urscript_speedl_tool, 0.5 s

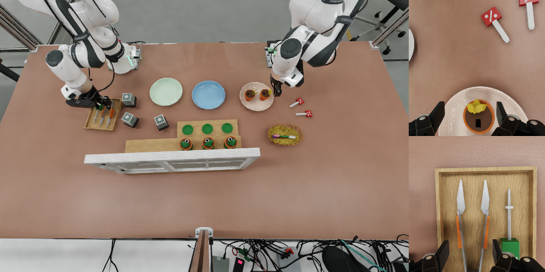R -587 870 483, -1 100 -8, -100 0 9, 62. L 370 817 568, 22 96 20, -1 20 -98, 73. Camera 935, -2 94 33, 100 2 0

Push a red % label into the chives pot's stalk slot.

speedl(in_tool([0.000, 0.000, 0.000, 0.00, 0.00, 0.00]), a=5) # right
rq_move(76) # right
speedl(in_tool([0.130, 0.008, 0.019, 0.27, -0.65, -0.12]), a=5) # left
rq_move(51) # left
